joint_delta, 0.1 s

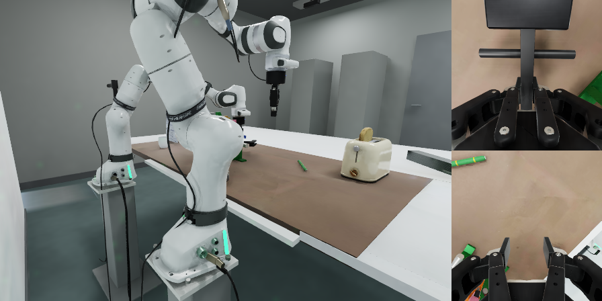R joints -9 -28 17 -130 9 102 62, 402 -310 272, 0 0 -100, -82 -57 0, 48. L joints -22 28 -7 -94 2 125 32, 629 136 63, 2 -4 -100, -84 -54 0, 17. Camera -346 -914 327, 62 75 -22, 77 -64 0

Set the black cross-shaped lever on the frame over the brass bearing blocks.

L497497501502507496499483
